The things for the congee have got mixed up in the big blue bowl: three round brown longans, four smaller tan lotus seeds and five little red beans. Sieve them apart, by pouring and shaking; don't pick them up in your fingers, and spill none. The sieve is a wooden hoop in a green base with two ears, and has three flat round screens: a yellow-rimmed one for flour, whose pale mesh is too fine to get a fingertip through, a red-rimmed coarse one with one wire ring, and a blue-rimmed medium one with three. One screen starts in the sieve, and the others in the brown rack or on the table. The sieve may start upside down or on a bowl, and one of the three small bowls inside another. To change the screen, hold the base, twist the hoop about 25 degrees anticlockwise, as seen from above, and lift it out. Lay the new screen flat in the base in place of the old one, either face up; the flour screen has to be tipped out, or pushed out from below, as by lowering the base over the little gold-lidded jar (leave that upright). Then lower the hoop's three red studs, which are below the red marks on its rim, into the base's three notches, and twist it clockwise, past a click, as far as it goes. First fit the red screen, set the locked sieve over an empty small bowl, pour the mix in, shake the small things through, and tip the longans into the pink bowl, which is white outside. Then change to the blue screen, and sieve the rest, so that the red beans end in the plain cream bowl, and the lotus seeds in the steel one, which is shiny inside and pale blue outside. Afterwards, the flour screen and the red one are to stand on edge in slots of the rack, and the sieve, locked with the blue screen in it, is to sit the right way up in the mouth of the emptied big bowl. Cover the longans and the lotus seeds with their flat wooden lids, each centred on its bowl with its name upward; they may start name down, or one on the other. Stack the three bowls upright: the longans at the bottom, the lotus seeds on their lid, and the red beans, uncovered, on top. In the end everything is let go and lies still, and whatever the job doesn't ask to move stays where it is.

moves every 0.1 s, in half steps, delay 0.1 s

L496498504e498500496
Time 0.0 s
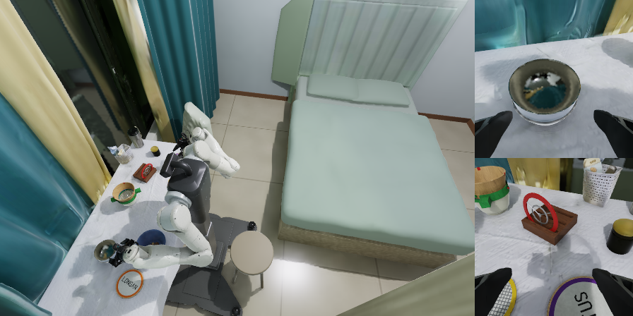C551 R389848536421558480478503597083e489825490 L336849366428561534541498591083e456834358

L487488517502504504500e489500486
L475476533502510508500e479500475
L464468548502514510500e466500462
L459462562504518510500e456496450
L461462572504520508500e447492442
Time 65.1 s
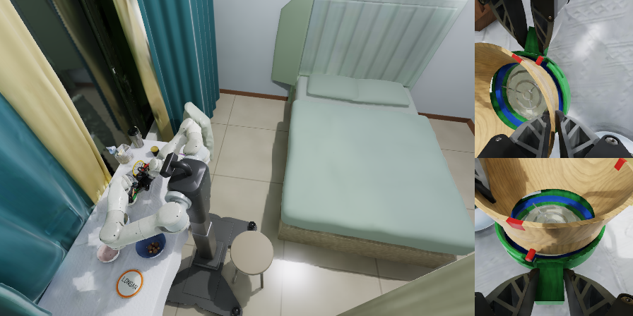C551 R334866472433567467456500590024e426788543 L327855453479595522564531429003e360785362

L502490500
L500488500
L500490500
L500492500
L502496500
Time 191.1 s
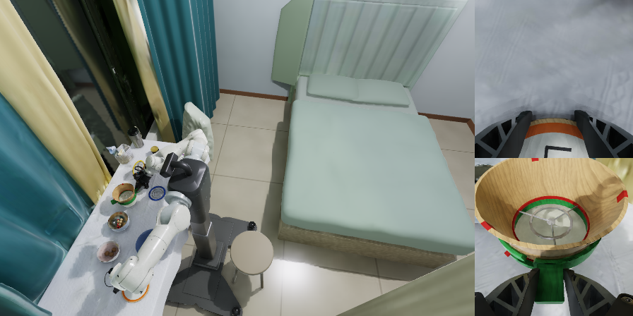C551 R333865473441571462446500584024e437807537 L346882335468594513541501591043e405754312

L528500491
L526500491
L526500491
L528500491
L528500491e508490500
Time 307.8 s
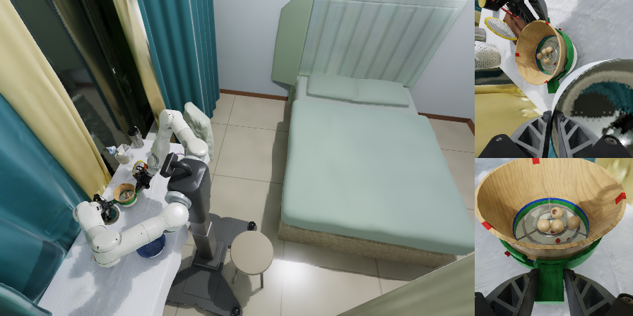C551 R333866473439568460445500584024e403757533 L312829424487583555531556423003e374750336

L494520450480498493498
L497528440474500491498
L496524446478500491498
L496524448478500491498
L495532438471498489498
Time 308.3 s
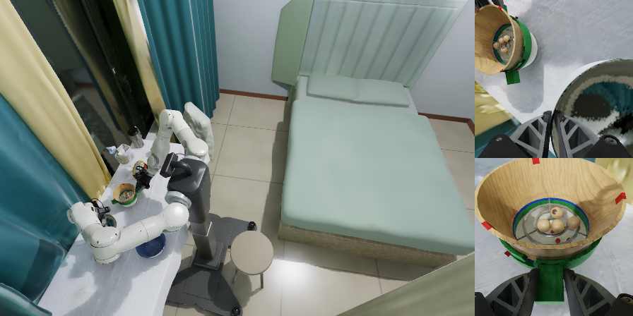C551 R333866473439568460445500584024e403757533 L311835410494593536534536413003e373748339

L498528446476498491498
L498528446478500491498
L497530444478500491498
L498528446478498491498
L499514470488498495498
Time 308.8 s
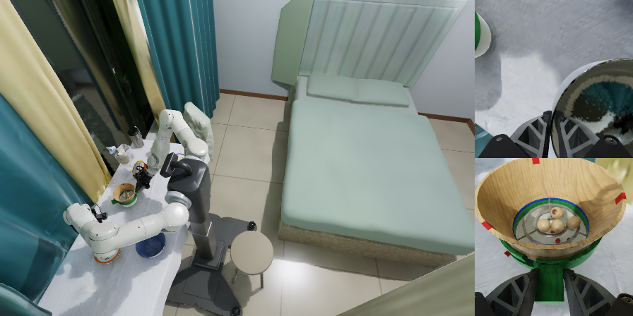C551 R333866473439568460445500584024e403757533 L310842397502599516537514408003e370748344

L499512476490500496498
L499514472488500497498
L501516470488500495498
L499512476490500496498
L499510480492500496498
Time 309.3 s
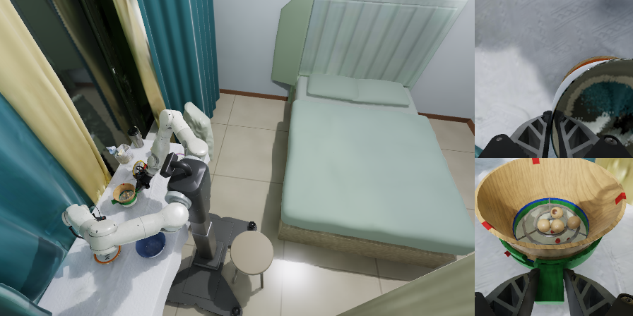C551 R333866473439568460445500584024e403757533 L310845390505600506537504407003e368748346

L499508484492500498498
L499506486494498498498
L501506488494498498498
L501506486
L501506486496500498498
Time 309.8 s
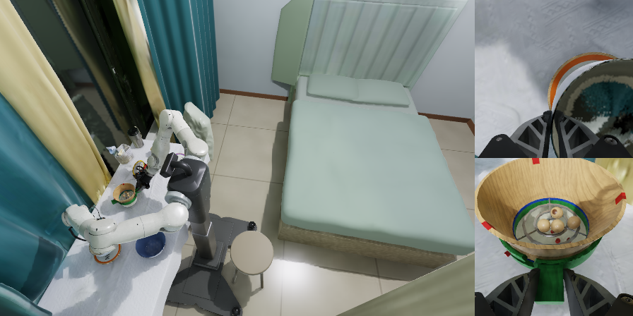C551 R333866473439568460445500584024e403757533 L310847387506600501537499407003e367749348

L499506486496500496498e497496512
L500504490e497496512
hold
hold
hold
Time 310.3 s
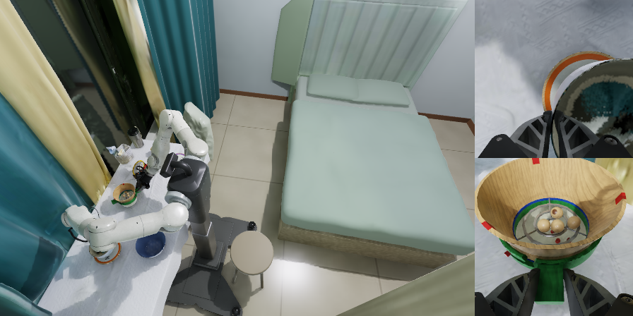C551 R333866473439568460445500584024e403757533 L310848386508600499537496407003e367748350

hold
L500510500
L502520500
L502524500
L502520500
L500514502
L500512500
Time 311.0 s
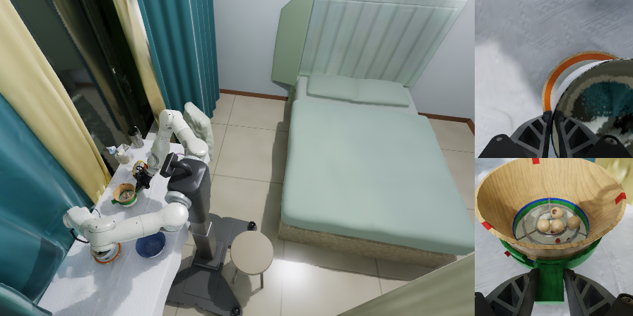C551 R333866473439568460445500584024e403757533 L310851386508600499537496407003e366750350

L500512498
L500512498
L500512498
L500510500
L502508500
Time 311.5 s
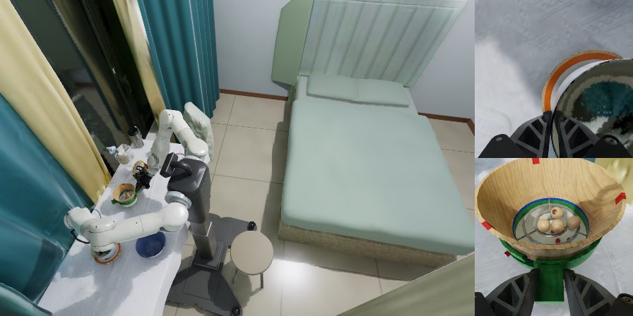C551 R333866473439568460445500584024e403757533 L310854386508600499537496407003e366751350

L502506498
L502506498
L502506498
L502506498
L502506498
L502506498
L502506498
L502506498
L502506498
L502506498
L502506498
L502506498
L502506498498500500522
L502506498498500500522
L502504500498500500516
L502504500
